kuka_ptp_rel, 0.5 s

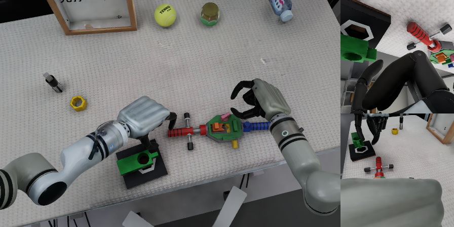R joints 18 -100 24 -114 -41 75 -40, 373 -156 83, 27 82 -50, 95 -31 1, 23, tips -16 97 109, -32 118 133, -29 87 77, -41 86 60, -60 81 54. L joints -61 -79 -2 -94 81 35 1, 328 37 85, -50 -41 -76, 60 -80 4, 46, tips 19 90 118, 42 126 140, 36 84 80, 49 85 63, 64 81 53. Camera 154 62 770, 31 -8 -95, -22 -98 0

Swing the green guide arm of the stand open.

R: GRIP(30.3)
L: PTP_REL {A1 -9.21, A2 0.76, A3 11.55, A4 15.52, A5 30.40, A6 12.89, A7 -26.74}
L: GRIP(60.6)
L: SET_thumb({thumb_x 0.7, thumb_y -1.7, thumb_z 2.0})
L: SET_index({index_x 0.1, index_y 2.5, index_z 0.4})
